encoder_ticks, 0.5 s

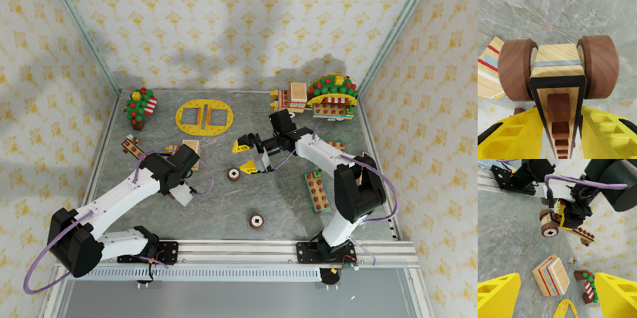R joints 25 97 67 -27 -72 -117, 262 -6 201, -26 93 -27, 41 35 84, 70. L joints -34 69 53 -66 -27 94, 214 238 139, 38 29 -88, -76 64 -12, 31. Camera -165 3 954, 49 -1 -87, 0 -100 1
2332,3155,2810,1742,1234,719,70,1666,2835,2654,1303,1741,3115,31

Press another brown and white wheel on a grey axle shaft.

2332,3155,2810,1742,1234,719,70,1837,2862,2616,1312,1899,3216,0
